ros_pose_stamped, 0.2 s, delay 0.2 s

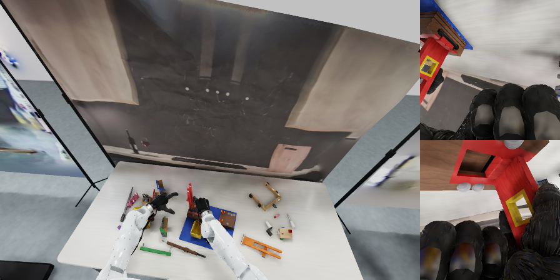R 530 86 88, 17 81 -57, -98 19 -1, 42, tips -12 -112 187, -13 -171 185, -4 -125 121, 9 -127 110, 20 -126 100. L 522 217 90, 0 -84 -55, 100 0 -1, 94, tips -38 82 190, -36 203 190, 1 125 124, 13 124 111, 23 124 101. Camera -57 -39 1274, 71 3 -71, 5 -100 1
right_pose: {position: {x: 0.5300, y: 0.0862, z: 0.0875}, orientation: {x: -0.564, y: 0.682, z: 0.291, w: 0.364}}
right_gripper: {position: 0.0419}
right_thumb: {thumb_x: -0.0121, thumb_y: -0.1125, thumb_z: 0.1868}
right_index: {index_x: -0.0129, index_y: -0.1707, index_z: 0.1850}
right_middle: {middle_x: -0.0038, middle_y: -0.1249, middle_z: 0.1206}
right_ring: {ring_x: 0.0088, ring_y: -0.1274, ring_z: 0.1105}
right_little: {little_x: 0.0198, little_y: -0.1256, little_z: 0.1005}
left_pose: {position: {x: 0.5224, y: 0.2169, z: 0.0897}, orientation: {x: 0.620, y: 0.625, z: -0.339, w: 0.333}}
left_gripper: {position: 0.0940}
left_thumb: {thumb_x: -0.0379, thumb_y: 0.0820, thumb_z: 0.1898}
left_index: {index_x: -0.0358, index_y: 0.2028, index_z: 0.1895}
left_middle: {middle_x: 0.0011, middle_y: 0.1245, middle_z: 0.1240}
left_ring: {ring_x: 0.0128, ring_y: 0.1244, ring_z: 0.1111}
left_little: {little_x: 0.0233, little_y: 0.1237, little_z: 0.1011}

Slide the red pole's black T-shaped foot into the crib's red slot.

right_pose: {position: {x: 0.5290, y: 0.0834, z: 0.0875}, orientation: {x: -0.564, y: 0.682, z: 0.291, w: 0.364}}
right_gripper: {position: 0.0000}
right_thumb: {thumb_x: -0.0123, thumb_y: -0.1127, thumb_z: 0.1869}
right_index: {index_x: -0.0132, index_y: -0.1711, index_z: 0.1852}
left_pose: {position: {x: 0.5223, y: 0.2170, z: 0.0899}, orientation: {x: 0.619, y: 0.626, z: -0.339, w: 0.332}}
